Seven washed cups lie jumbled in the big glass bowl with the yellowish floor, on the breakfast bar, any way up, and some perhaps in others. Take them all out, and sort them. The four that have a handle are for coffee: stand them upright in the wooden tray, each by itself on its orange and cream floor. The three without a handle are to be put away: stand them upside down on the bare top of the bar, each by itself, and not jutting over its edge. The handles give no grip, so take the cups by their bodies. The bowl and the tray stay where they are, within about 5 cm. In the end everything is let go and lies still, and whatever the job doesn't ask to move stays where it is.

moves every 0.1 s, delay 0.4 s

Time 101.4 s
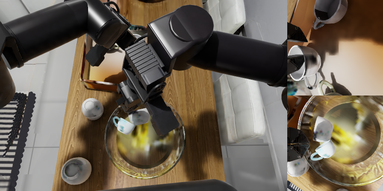C568 R488653298481598501415484451000e577585285 L497664368539587532437499578027e431575287

R498516497 L482477491
R498513499 L476484484
R498512499 L470485483
R499508495 L471484483
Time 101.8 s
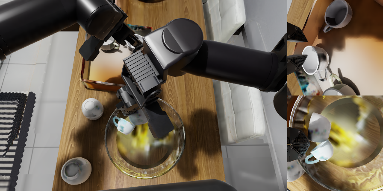C568 R487661298481598500415484451000e576589284 L494654366539586532437499578027e425569285

R499503492 L471484482
R499501491 L472485482
R500501490 L472485482e468498479
R500501488 L471484482e469499478
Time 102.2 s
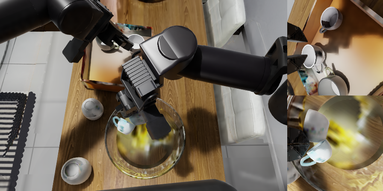C568 R486665298481598500414484451000e575591284 L483649359539586532438499578027e413565281

R500502488 L474486483
R500502486 L474487483
R500501484 L474486483
R499501483 L483490490
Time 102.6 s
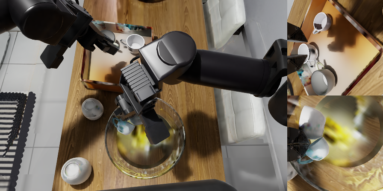C568 R485665294481598500415484451000e575592284 L472644351539586532438499578027e401563273

R499501483e503510496 L494495497
R499501484e503511496
R498501485
R501490492
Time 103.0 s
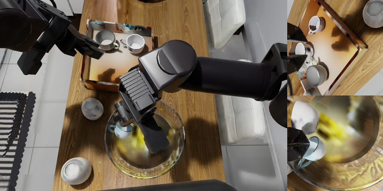C568 R484665289481598500415484451000e576594283 L462640345539586533437499578027e393562267

R504482498
R504481504
R503484503
R503487502
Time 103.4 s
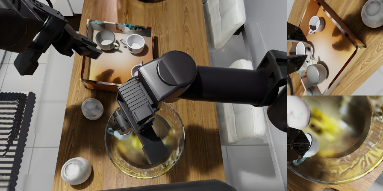C568 R484664283482598499415484451000e577596282 L462639345539586533437499578027e392562266

R502489502
R502491502
R501491501
R502491501
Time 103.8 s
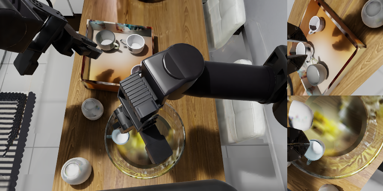C568 R486658284481598499415483451000e578593283 L462639345539586533437499578027e392562266

R502492501
R502493501
R501495501
R500497501
